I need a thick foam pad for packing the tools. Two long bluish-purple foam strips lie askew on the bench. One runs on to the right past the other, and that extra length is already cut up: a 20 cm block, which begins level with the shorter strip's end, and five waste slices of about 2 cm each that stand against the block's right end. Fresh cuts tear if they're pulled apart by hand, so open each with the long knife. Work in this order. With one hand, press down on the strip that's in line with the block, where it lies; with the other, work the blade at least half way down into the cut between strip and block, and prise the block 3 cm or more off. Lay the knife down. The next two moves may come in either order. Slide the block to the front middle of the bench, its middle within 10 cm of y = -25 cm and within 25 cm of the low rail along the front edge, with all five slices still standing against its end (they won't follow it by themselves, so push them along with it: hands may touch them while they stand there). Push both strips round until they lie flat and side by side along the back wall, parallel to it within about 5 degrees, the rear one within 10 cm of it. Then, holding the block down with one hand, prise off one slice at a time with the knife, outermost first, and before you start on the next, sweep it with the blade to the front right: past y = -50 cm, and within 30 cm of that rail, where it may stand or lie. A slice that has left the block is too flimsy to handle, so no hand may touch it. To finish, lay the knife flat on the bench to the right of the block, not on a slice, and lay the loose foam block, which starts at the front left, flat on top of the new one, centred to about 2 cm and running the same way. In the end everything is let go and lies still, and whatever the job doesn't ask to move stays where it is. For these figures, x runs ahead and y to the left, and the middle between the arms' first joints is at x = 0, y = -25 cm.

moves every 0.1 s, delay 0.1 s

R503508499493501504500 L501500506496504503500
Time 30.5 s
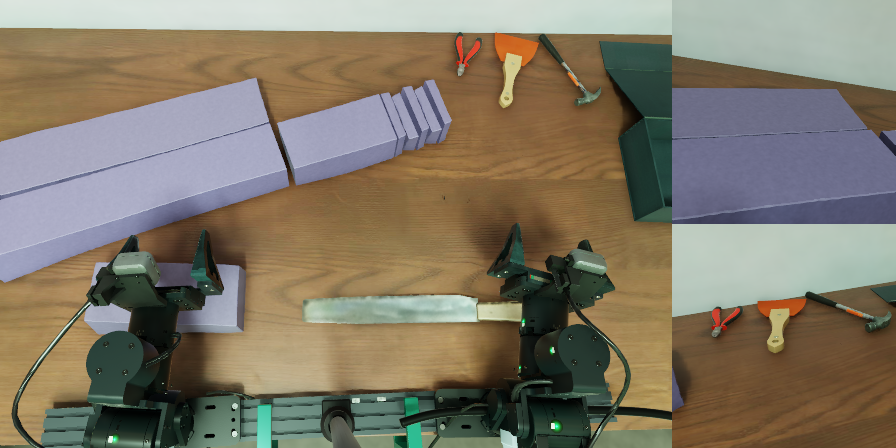C572 R585656296521512597597509478099 L450656294500512599599486502099

R505517498486502508500 L501501511493509506500
R507518496482504512495 L504501515490514509492
R506508496485504515495 L510491515491519510492
R505504495487505516495 L515484516493522511491
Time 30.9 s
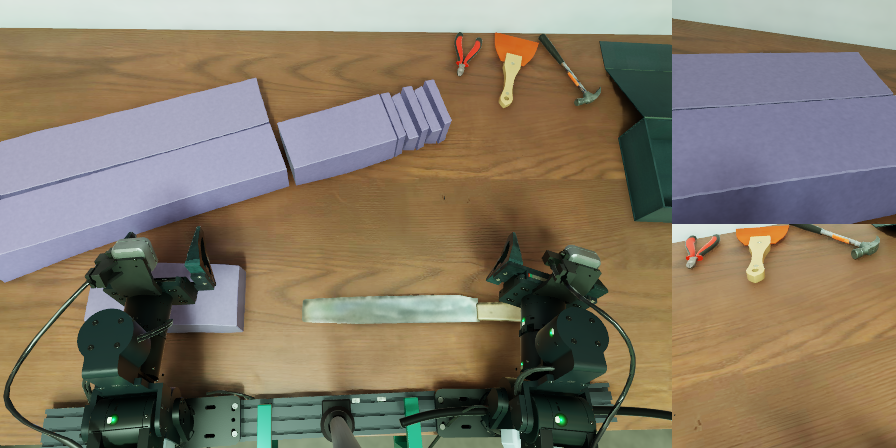C572 R588666295523533591595510472096 L447661297501525597599490502093

R503505495487506517500 L515483517495523512494
R502505495488506517500 L514484517495523512492
R502504495488507518500 L512485517495522513495
R502504494488508518494 L510486517495521513493
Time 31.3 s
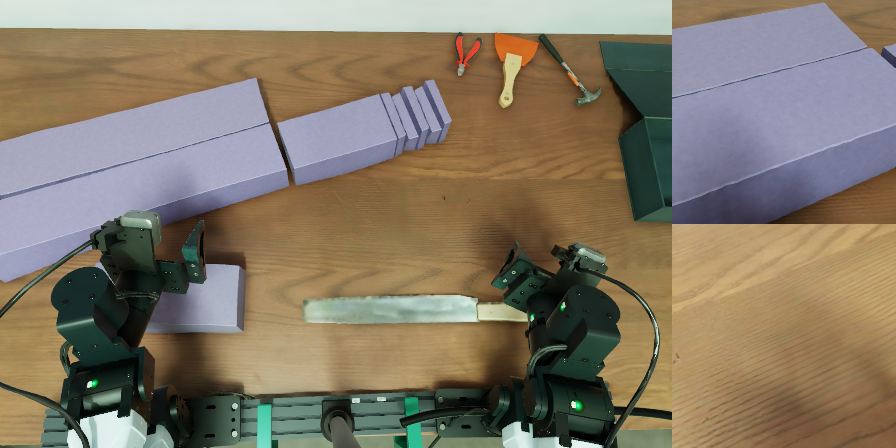C572 R590672291523556580591517462093 L449662302515540591599497485083

R501503494489509518494 L508487518496521513495
R501501494489510518495 L507487518496520512493
R501501494489511518500 L506487519497520512495
R500500494490511518500 L505487519497520512492
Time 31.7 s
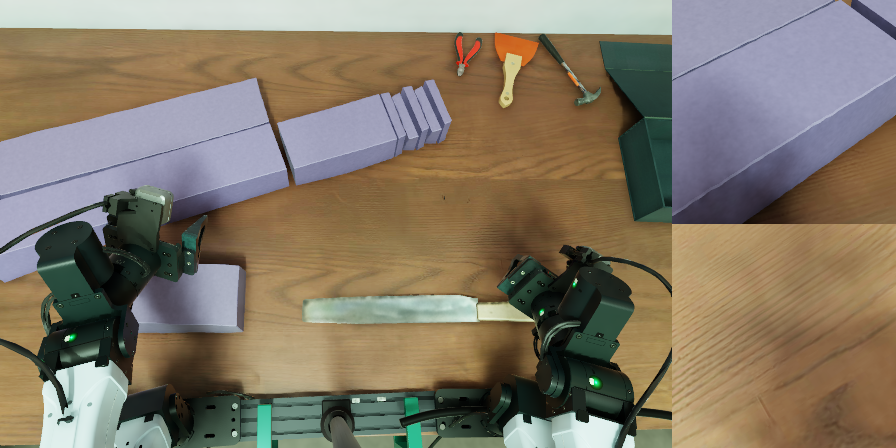C572 R591678287519575564583523449085 L451663306526554580595502467075

R499500494490511518500 L504488519497520512494
R499498494490512518494 L503490519497520512493
R498497495490512517494 L503489521498520513495
R498496496491513517495 L503491521498520512493
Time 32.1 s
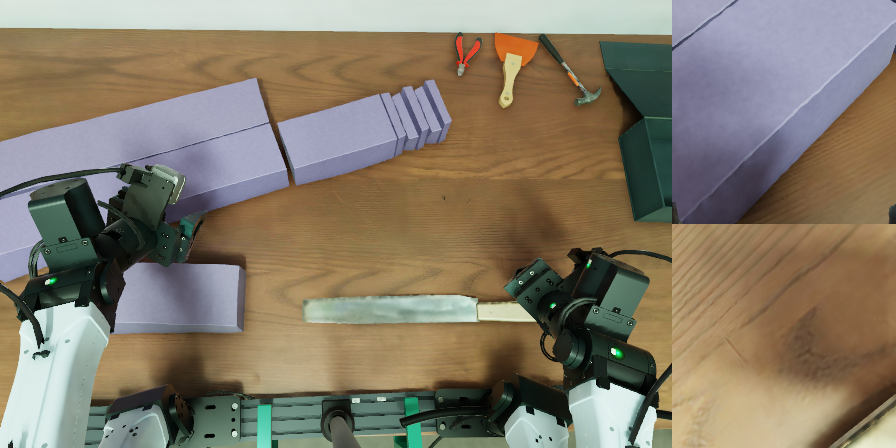C572 R591682281511588546571525435081 L451666310533567566587504451066

R498496496491514517500 L503492521497520512495
R498495496491515517500 L503494521497520512492
R498495497491515516500 L503495522497519512494
R498494498491515516500 L501497521497519512500
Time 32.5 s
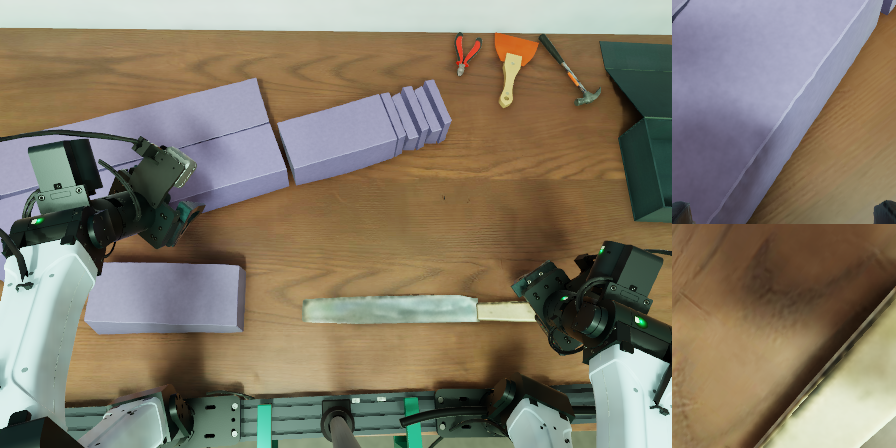C572 R590684277500596529557524421077 L451667314537578551577505436056

R498493498490515516500 L501498521496518512500
R498493498490516516500 L500500521496518512500
R498492499491516515500 L500501521496518512500
R498491500491516515500 L500502521495518512500
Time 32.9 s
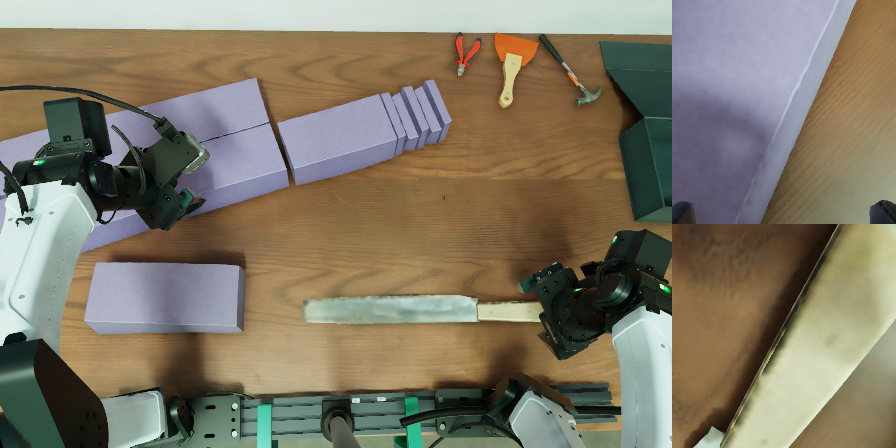C572 R589684273486598513540518410077 L452669318536586535565504424055

R497491500490517515500 L500503521495519511500
R498491502491516513500 L500503520496518510500
R499491503493515511500 L499504518497516509500
R500492504494513510500 L500503516498514508500
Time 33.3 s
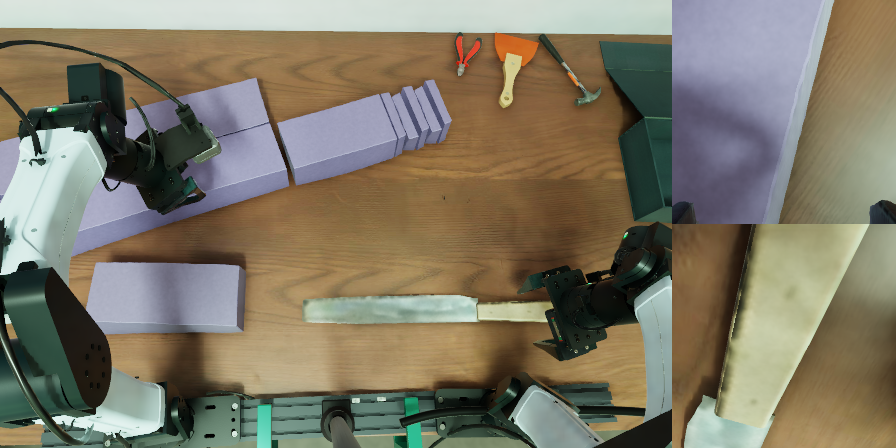C572 R587683270472596501524508403077 L452672321532593519551500414055

R500492504495512509500 L500502515498512507500
R500492504495511509500 L501502514497511506500
R500492504494511508500 L501503514497511506500
R501493505495510507500 L501503513498510505500
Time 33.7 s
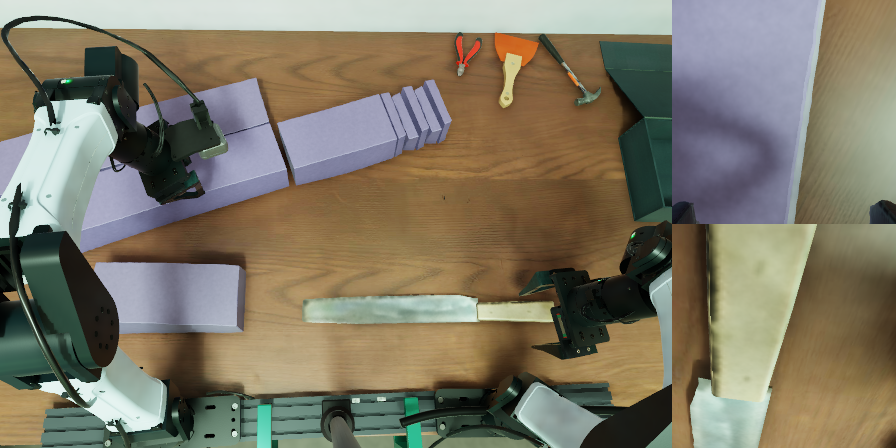C572 R586682269462593496514501401077 L451674324527596509542497409055

R501494506498508504500 L501501511500507503500
R502495506500506502500 L501499509501505502500
R502495506501504501500 L502498508502503500500
R502495505501504501500 L502498507502503500500
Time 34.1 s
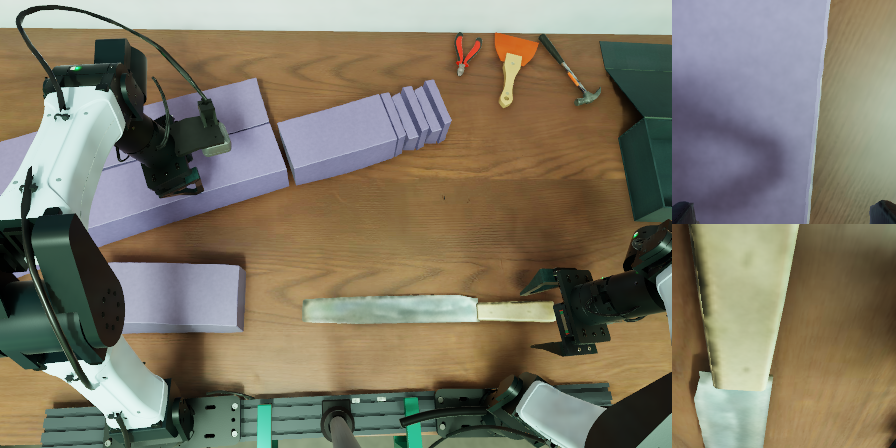C572 R586682269458591494509498400077 L451675325523597506537497407055

R502495505501503501500 L503498507502503499500
R502495505501503501500 L503498506501503499500
R501497504 L503499505
R500498502 L503499504
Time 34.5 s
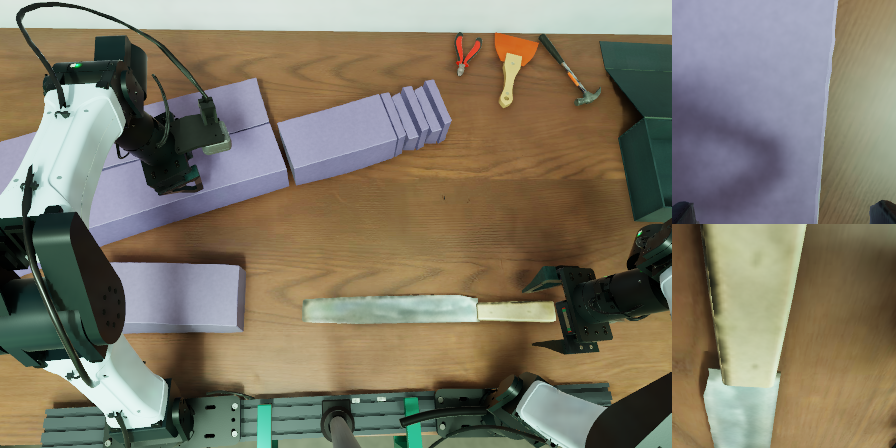C572 R587681270458591495507498400077 L451675326523597506535498406055

L502499501
L502499501
hold
hold
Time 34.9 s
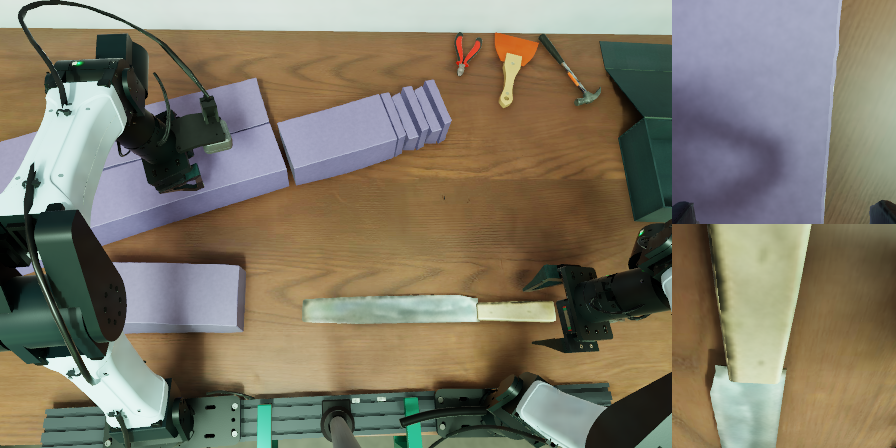C572 R587680270457590496506499400077 L451675327523597506534498406055

hold
hold
hold
hold
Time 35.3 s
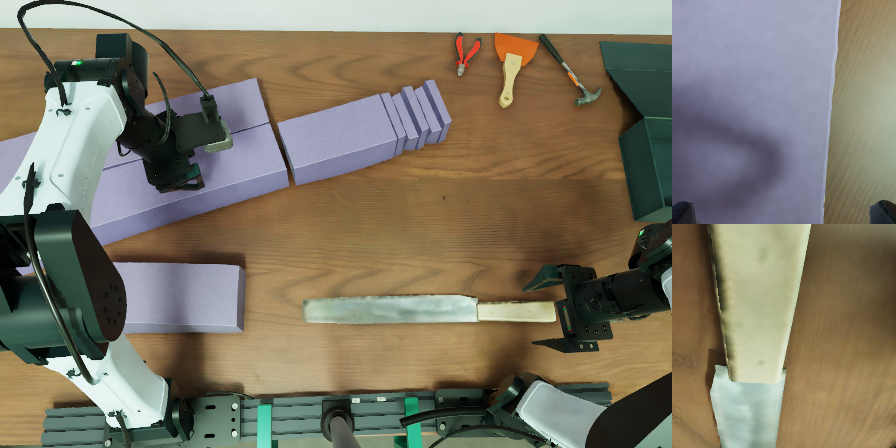C572 R587680270457590496506498400077 L451674327524597506534498406055

R493513504 L499508503
R486525509 L498517506
R485523505 L498515504
R479524498496502503500 L498517503
R482525499498502502500 L498516502
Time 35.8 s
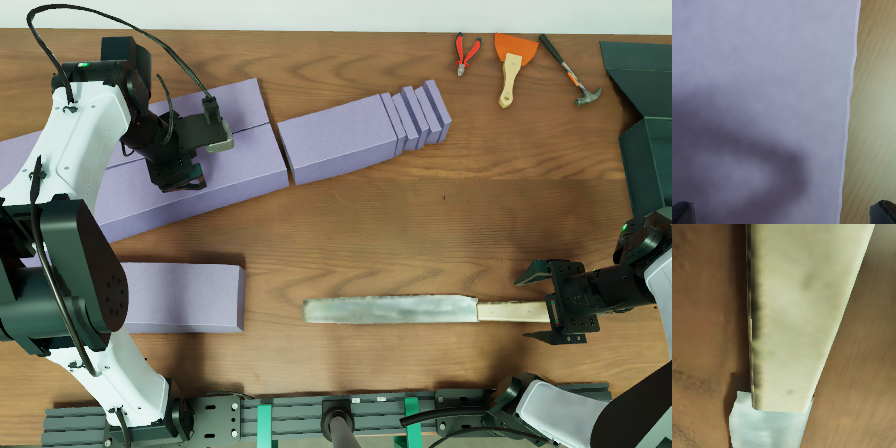C572 R585686274459591498506500400077 L451678329524597506534497406055

R480526498497501502500 L498518502
R484518495496501502500 L498516497
R485516494497501502500 L498515496
R487516494 L498515496
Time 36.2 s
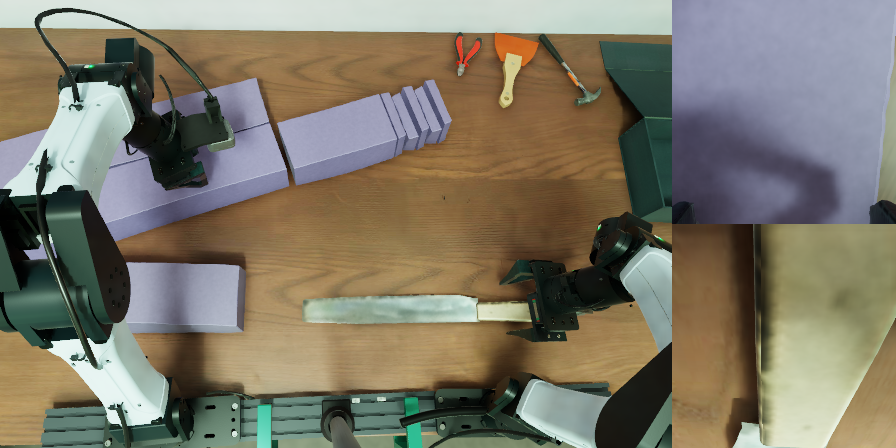C572 R582692275459591498505500400077 L451681331524597507534499406055

R487517493497500502500 L498516496
R488515493497499502500 L499516494
R488513493 L499515494
R488512493 L498514494
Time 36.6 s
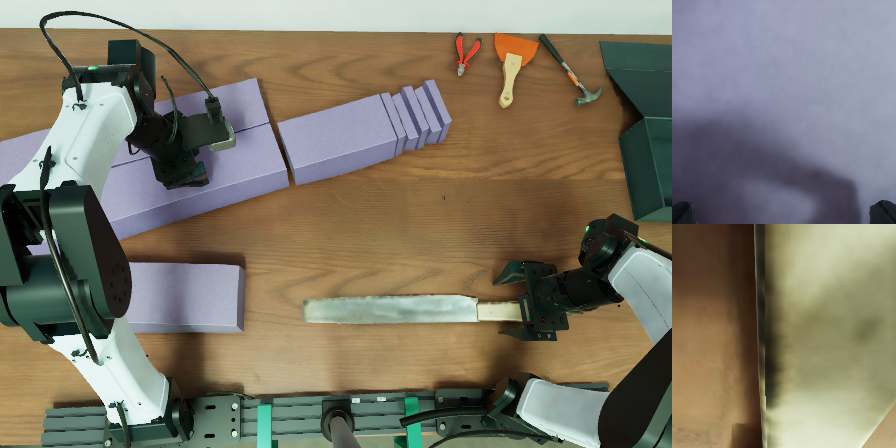C572 R580695275458591498504499400077 L451683332524597508534499406055

R489512493 L498515493
R489513493 L498515493
R490510492 L499513493
R491507492 L499511492
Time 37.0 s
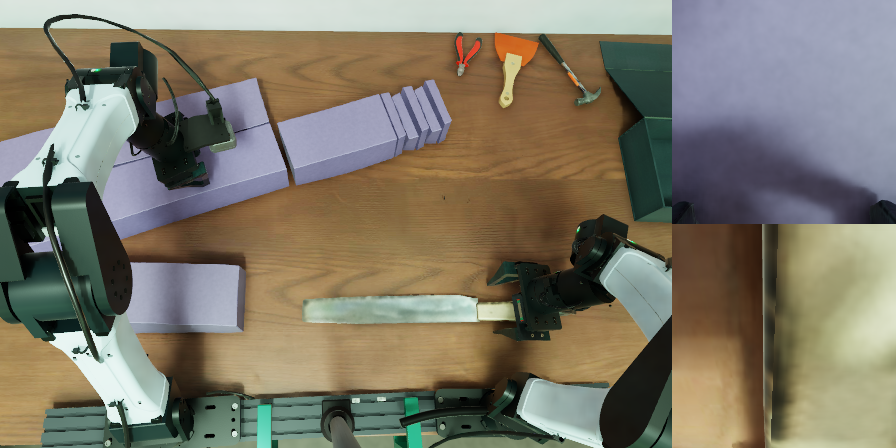C572 R578698276458591498504499400077 L451684333524597508534499406055

R493506492 L499510492
R493506493 L499509493
R493505493 L499509493
R493505493 L499507494
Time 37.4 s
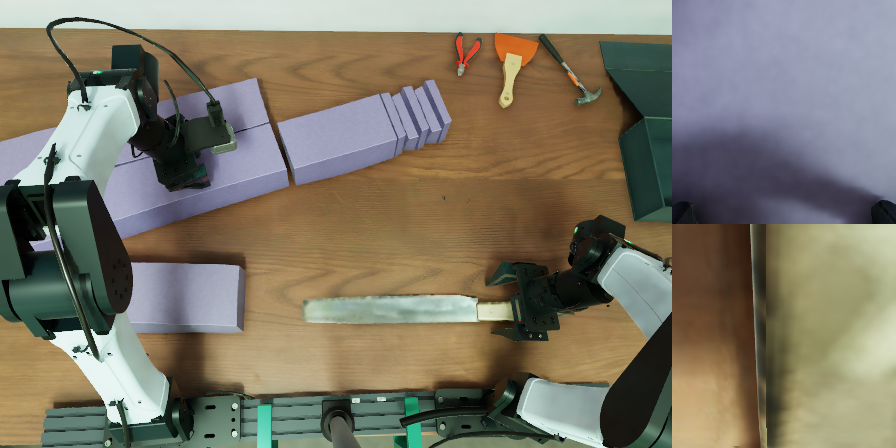C572 R578698275458591498504499400077 L451685332524597507534498406055

R495504494 L499506494
R497502496 L500505494
R499501499 L500505494
L500505494
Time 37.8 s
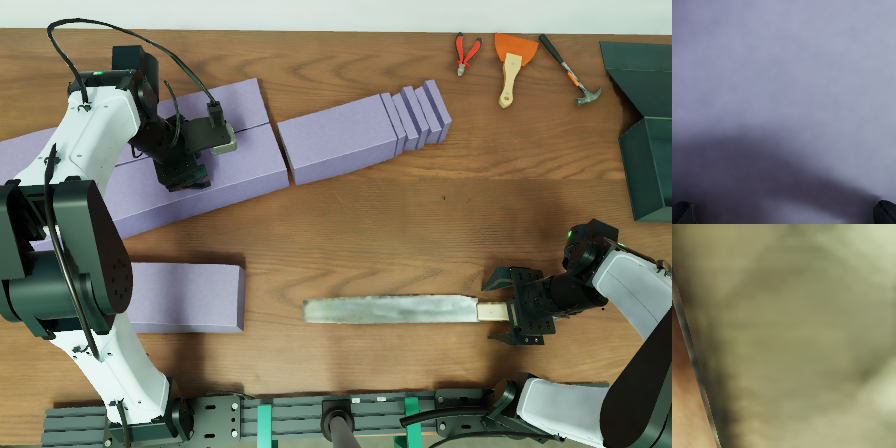C572 R576699274457590496505497400077 L451686332524597507534499406055

L500505494
L500505494
R500500500500501500460 L500505494
R500500500500501500460 L500505494
R500500500500500500460 L500505494
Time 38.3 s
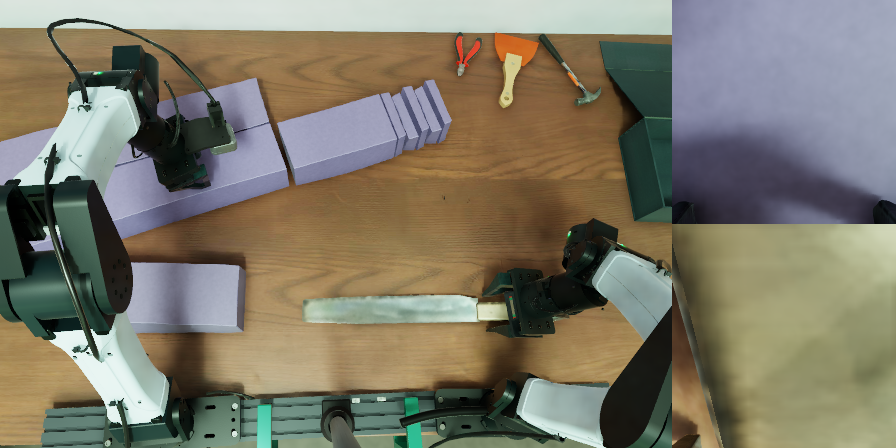C572 R576699274457590496505498400047 L451686332524597507534499406055

R500500499500500500462 L500505494
R500500500500500500468 L500505494
R500500500500500500469 L500505494
R500500500500500500469 L500505494
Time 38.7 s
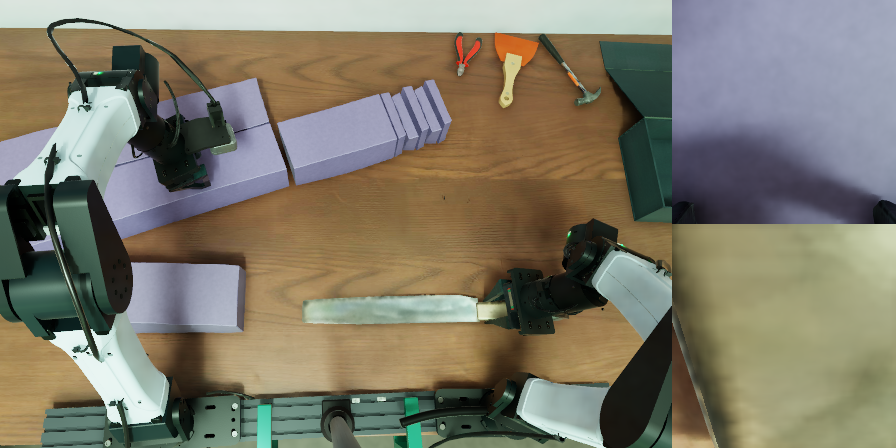C572 R576699274457590496504498400032 L451686332524597507534499406055

R500485500 L500505494
R500470500 L500505494
R503464516509496498490 L500505494
R508466539521492496490 L500505494
R505467545526487497490 L500505494
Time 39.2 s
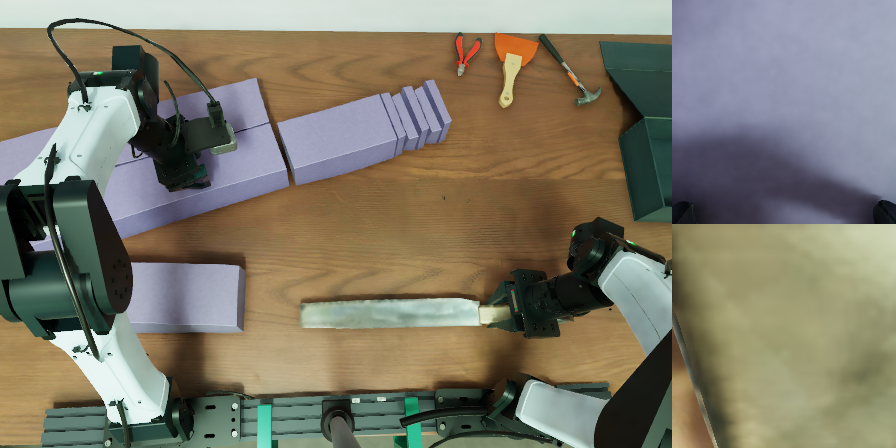C572 R576693273457590495505497400032 L451686332524597507534499406055

R500467543526484498490 L500505494
R496463543527483498490 L500505494
R494460542527482498490 L500505494
R492457540527481497490 L500505494
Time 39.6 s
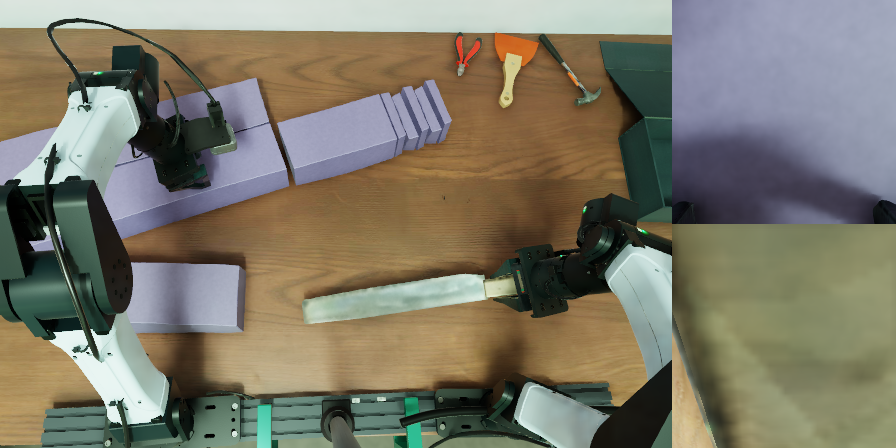C572 R576686284460591508519517403032 L451686332524597507534499406055

R490455539527481497490 L500505494
R488453536527480496490 L500505494
R486451534527480496490 L500505494
R483449531527480495490 L500505494
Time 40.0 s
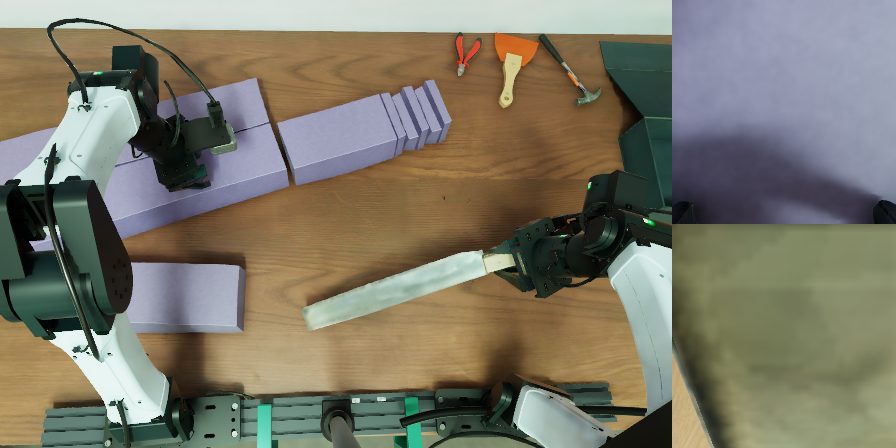C572 R573677293461590520537536414032 L451686332524597507534499406055

R481448529527480495490 L500505494
R479446526526480495490 L500505494
R478445524526480495490 L500505494
R476443521526480495490 L500505494
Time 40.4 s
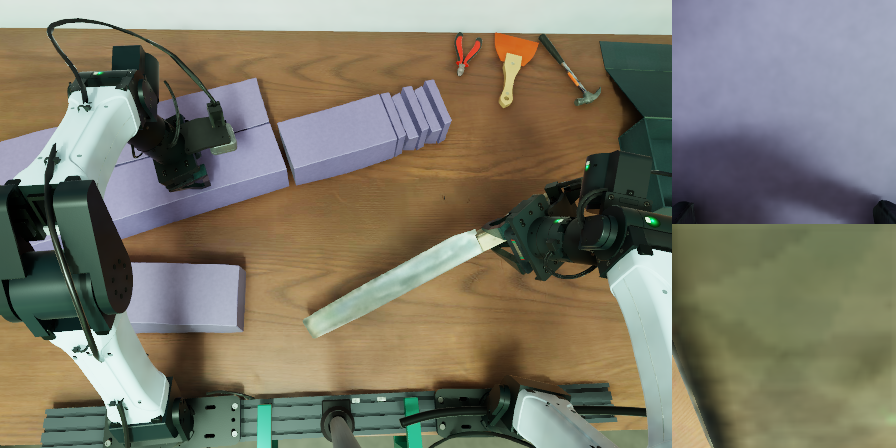C572 R568666300461587531555549432032 L451686332524597507534499406055

R475442517526480495490 L500505494
R474441514526479495490 L500505494
R473441511526479495490 L500505494
R472440508526479496490 L500505494
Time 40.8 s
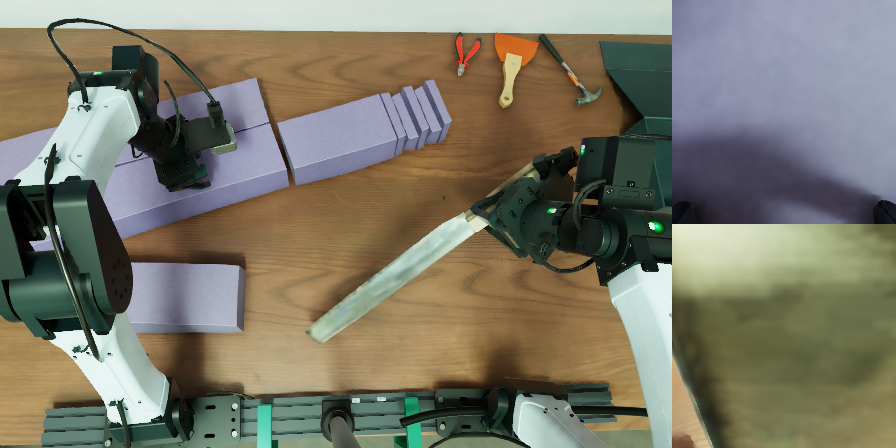C572 R560654303458582540569557455032 L451686332524597507534499406055

R471440505526479496490 L500505494
R471439502527479496490 L500505494
R471439499527479496490 L500505494
R471440496527479496490 L500505494
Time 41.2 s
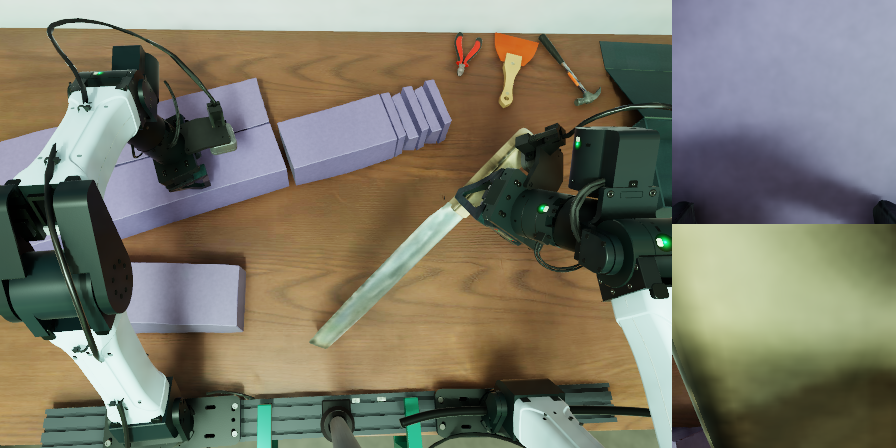C572 R551641304453576546578559482032 L451686332524597507534499406055

R471440494527479496490 L500505494
R481452496521486497490 L500505494
R491464498515492498490 L500505494
R497473500511496500490 L500505494
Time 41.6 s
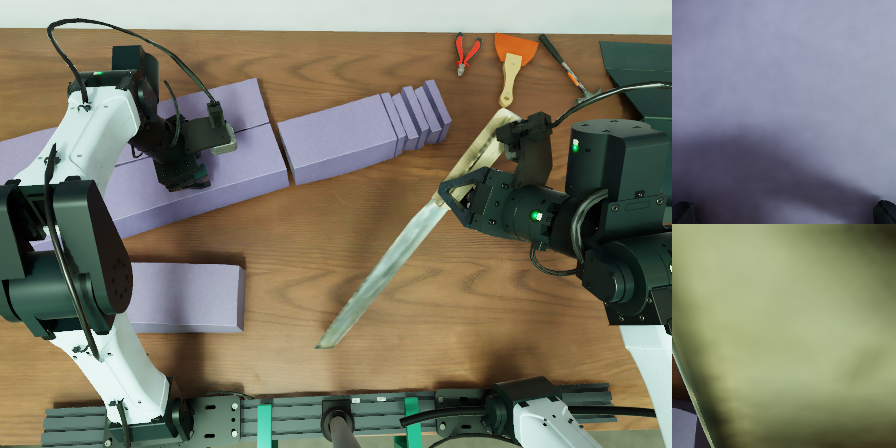C572 R543631303447569549582557507032 L451686332524597507534499406055

R498476501509497500490 L500505494
R499476501509498500490 L500505494
R499476501509498501490 L500505494
R499481500507499501490 L500505494
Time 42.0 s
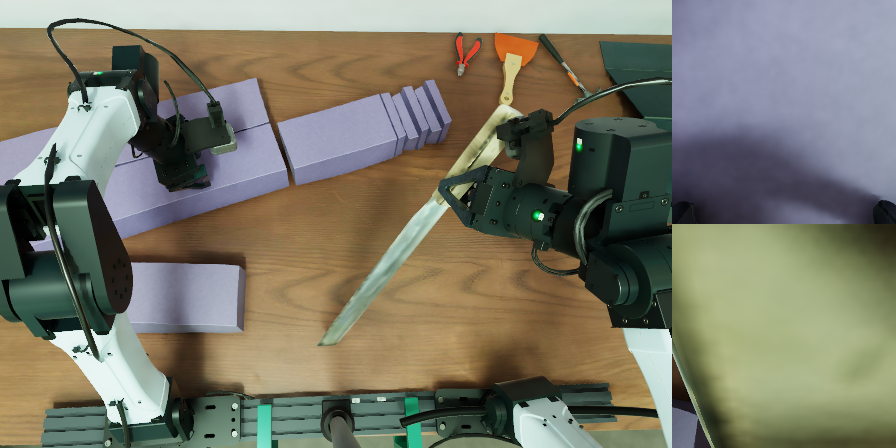C572 R543629303447568551582557510032 L451686332524597507534499406055

R499487499505499501490 L500505494
R499493500 L500505494
R499497500 L500505494
L500505494
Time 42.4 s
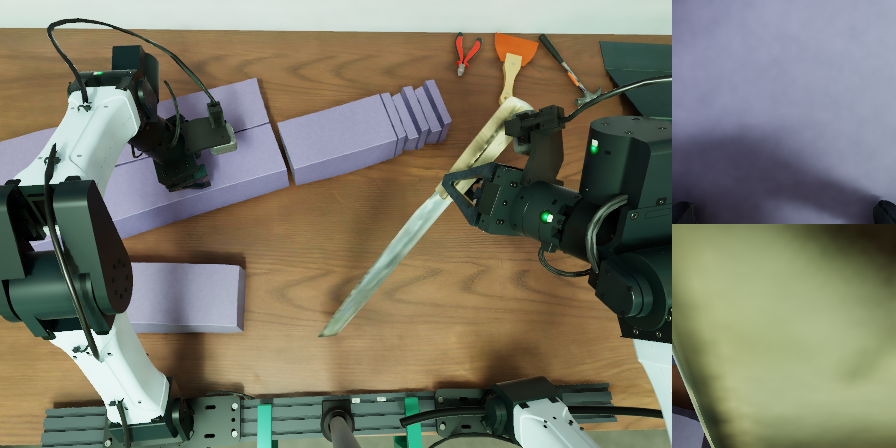C572 R543625303446565554582556514032 L451686332524597507534499406055

R490488496506494499490 L500505494
R482477492511488497490 L500505494
R477469488516484495490 L500505494
R477467486518483494490 L500505494
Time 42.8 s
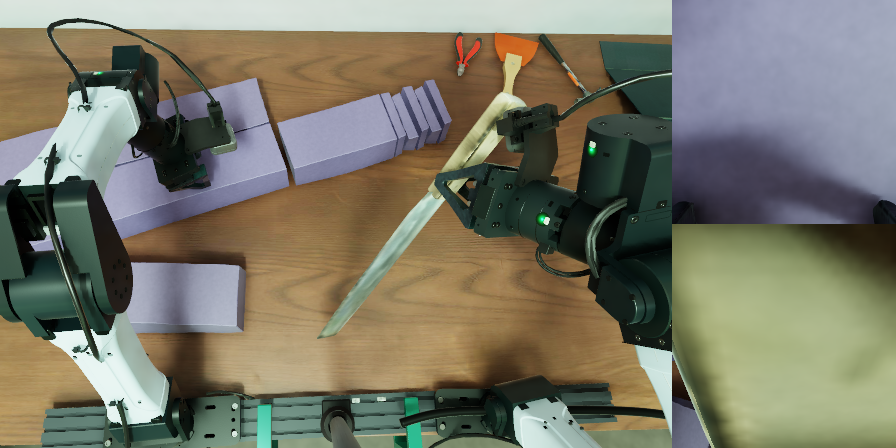C572 R539621302442562553581554525032 L451686332524597507534499406055

R478470486518483494490 L500505494
R479473487518483493490 L500505494
R480476488518483493490 L500505494
R480477488518483493490 L500505494
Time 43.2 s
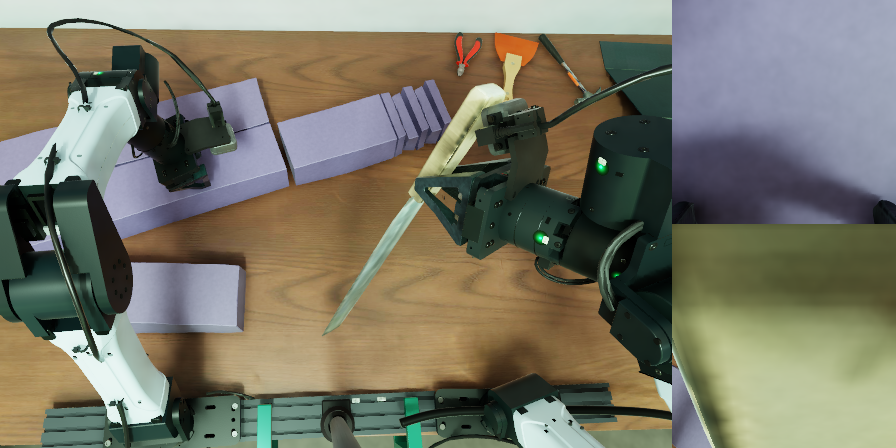C572 R530610296434554552575543551032 L451686332524597507534499406055

R480478488518483493490 L500505494
R479479489518483492490 L500505494
R478482491518483492490 L500505494
R478486494518483491490 L500505494
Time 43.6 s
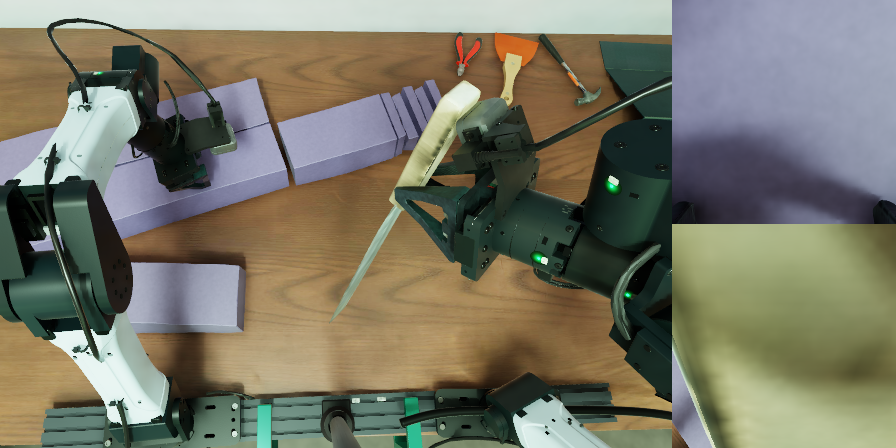C572 R523600291426548548564527572032 L451686332524597507534499406055

R478491496518483491490 L500505494
R477493497518483491490 L500505494
R476495498518482491490 L500505494
R475496499518482491490 L500505494
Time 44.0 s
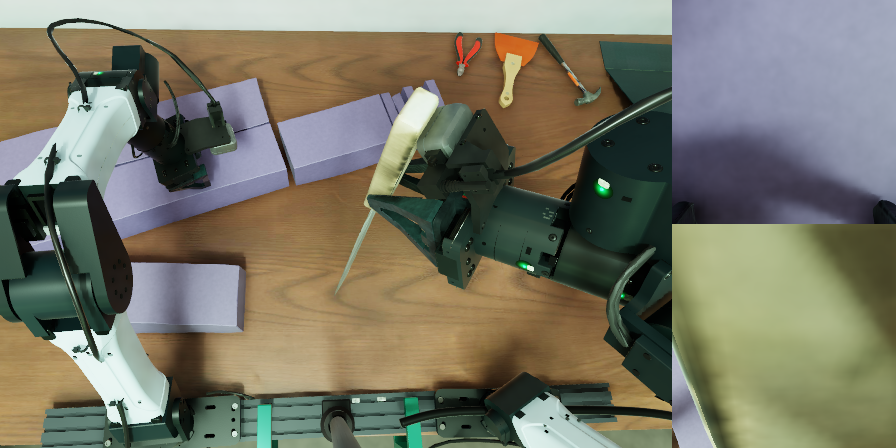C572 R515595288421544542550507586032 L451686332524597507534499406055

R474499500518482490490 L500505494
R473501501518481490490 L500505494
R472504503518481490490 L500505494
R471507505519481490490 L500505494
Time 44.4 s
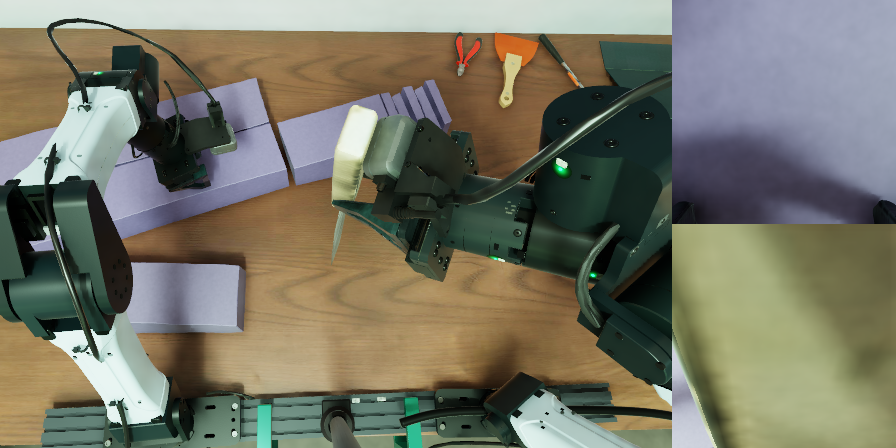C572 R507593287417544533531488594032 L451686332524597507534499406055

R470511506519481491490 L500505494
R469513507519480491490 L500505494
R469517509518480491490 L500505494
R468519510518479491490 L500505494
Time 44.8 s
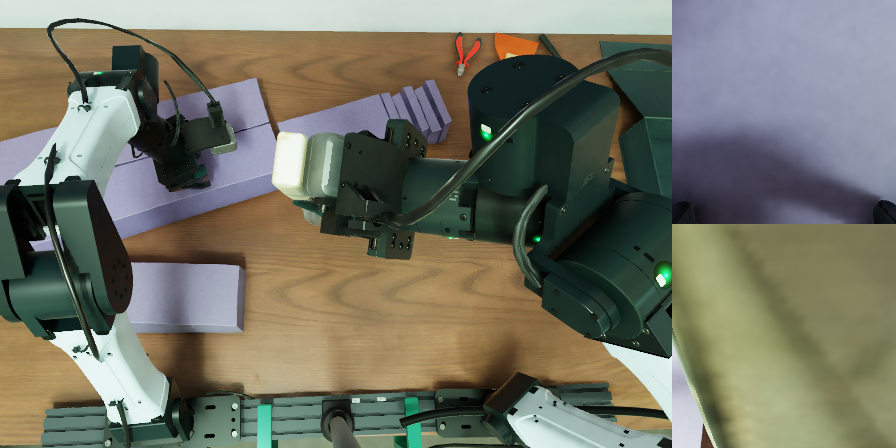C572 R497595289415546524510469595032 L451686332524597507534499406055

R470523511518480491490 L500505494
R472523510516481493490 L500505494
R478520508514484494490 L500505494
R482517506511487496490 L500505494
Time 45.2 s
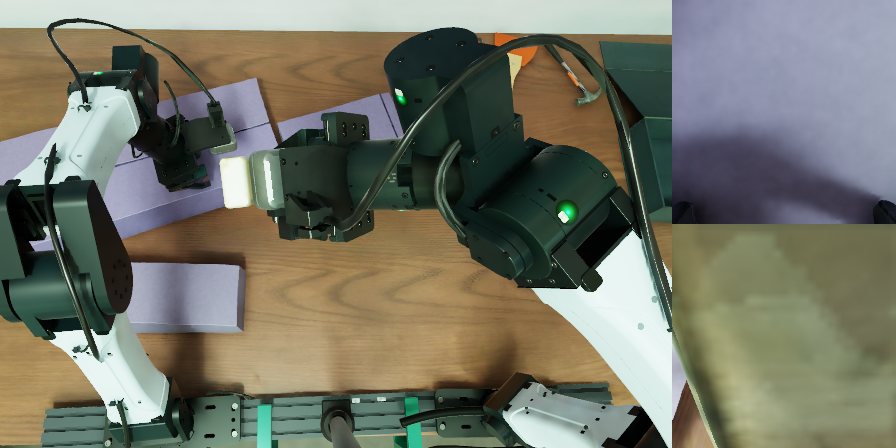C572 R488602292415550515489455588032 L451686332524597507534499406055

R485514505509489497490 L500505494
R487513505507491497490 L500505494
R489513505506492497490 L500505494
R490512505504494498490 L500505494
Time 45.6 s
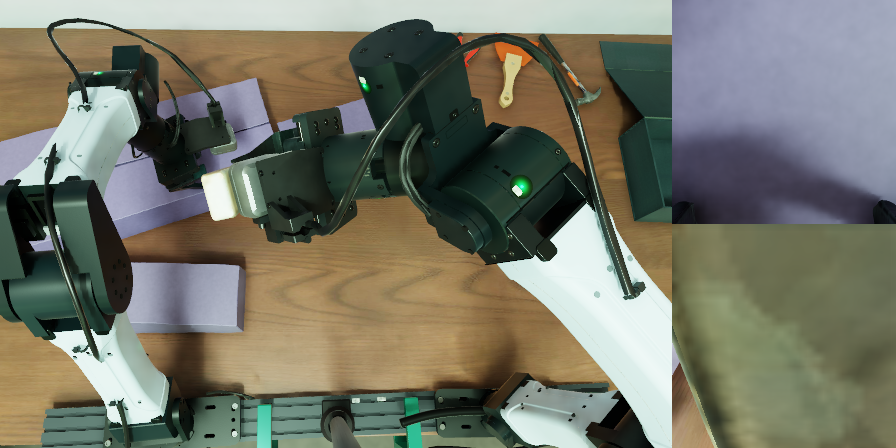C572 R484605294415551510478447582032 L451686332524597507534499406055

R491512504503494498490 L500505494
R491512504503495498490 L500505494
R491512504503495498490 L500505494
R493511504502496498490 L500505494
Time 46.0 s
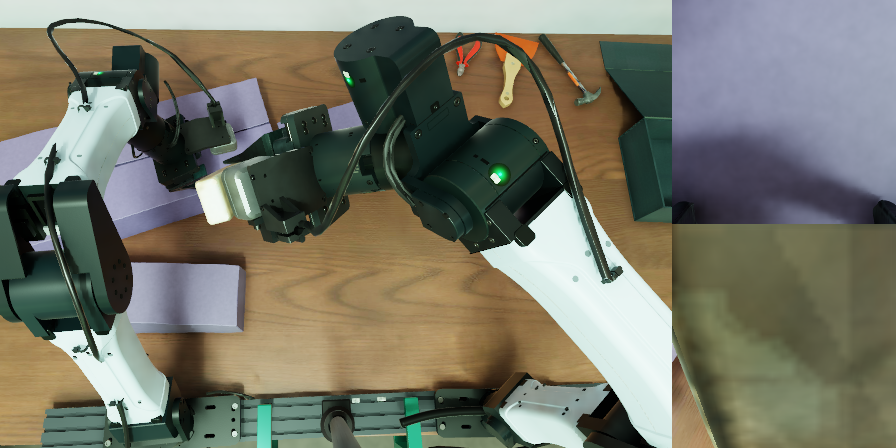C572 R482607295415552508473445579032 L451686332524597507534499406055

R494509503501497498490 L500505494
R496507502 L500505494
R497506501 L500505494
R497507501 L500505494
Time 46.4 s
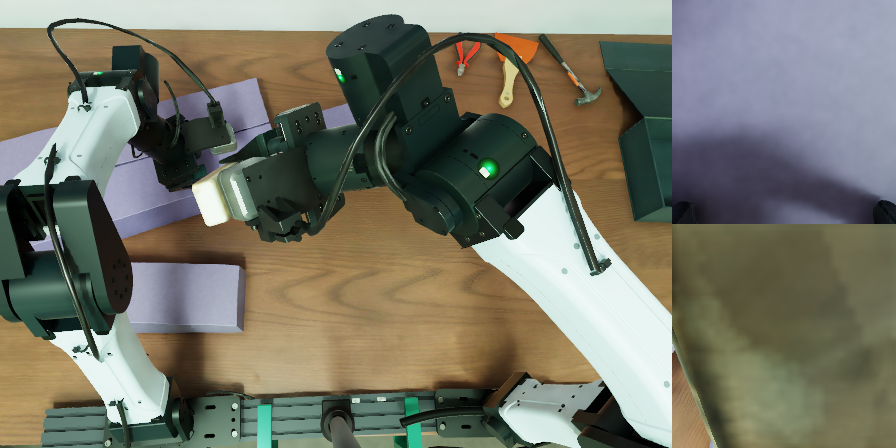C572 R481608295415552507471443577032 L451686332524597507534499406055

R497508501 L500505494
R498508501 L500505494
R499505501 L500505494
R500503500 L500505494
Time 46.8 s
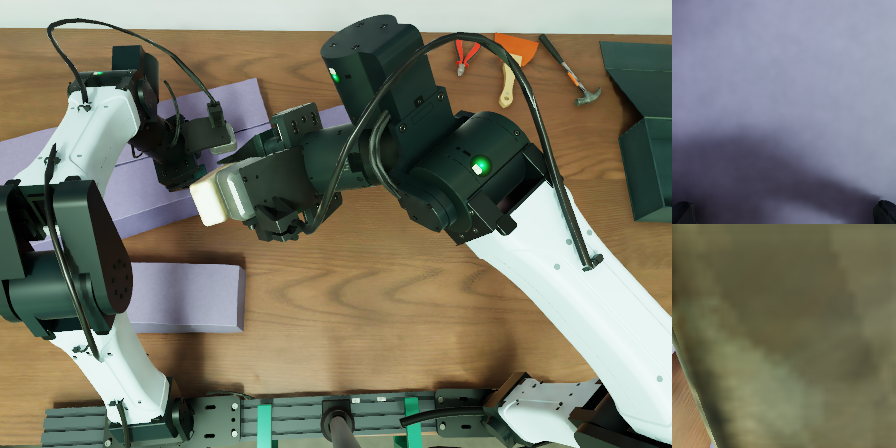C572 R480609296415553506470443577032 L451686332524597507534499406055

L499505494
L500505494
L500505494
R501502502 L500505494
R503503504 L500505494
R504505507 L500505494
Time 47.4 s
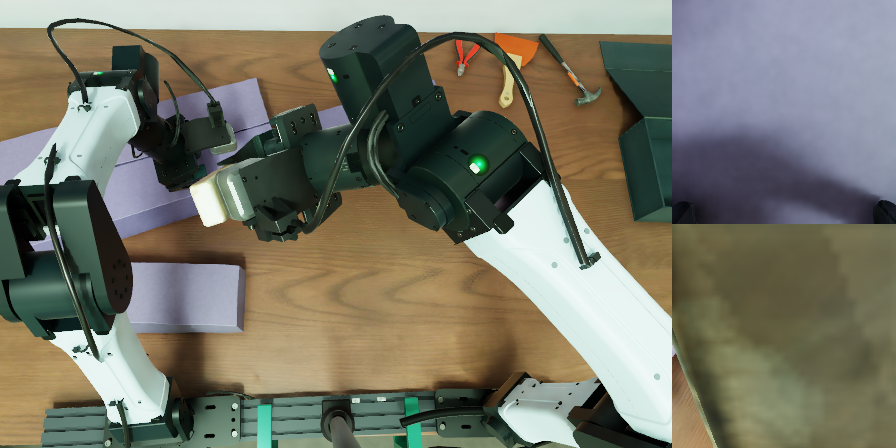C572 R480610296416553506470444577032 L451686332524597507534499406055

R505506508 L500505494
R506508510 L500505494
R507509512 L500505494
R507510512 L500505494
